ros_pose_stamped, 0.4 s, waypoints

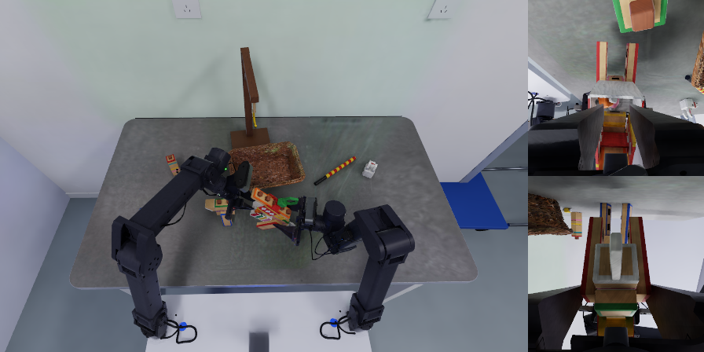R 308 -70 111, 23 97 -3, -97 23 -6, 63. L 325 16 170, -11 -69 -72, 98 -19 3, 24. Camera -92 -8 955, 56 -2 -83, -3 -100 1
right_pose: {position: {x: 0.3085, y: -0.0705, z: 0.1107}, orientation: {x: -0.461, y: 0.552, z: 0.415, w: 0.558}}
right_gripper: {position: 0.0632}
left_pose: {position: {x: 0.3252, y: 0.0165, z: 0.1696}, orientation: {x: 0.718, y: 0.586, z: -0.281, w: 0.251}}
left_gripper: {position: 0.0240}

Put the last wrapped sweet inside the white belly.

right_pose: {position: {x: 0.3084, y: -0.0704, z: 0.1107}, orientation: {x: -0.461, y: 0.552, z: 0.414, w: 0.559}}
right_gripper: {position: 0.0218}
left_pose: {position: {x: 0.3902, y: 0.1092, z: 0.1785}, orientation: {x: 0.597, y: 0.747, z: -0.144, w: 0.254}}
left_gripper: {position: 0.0331}
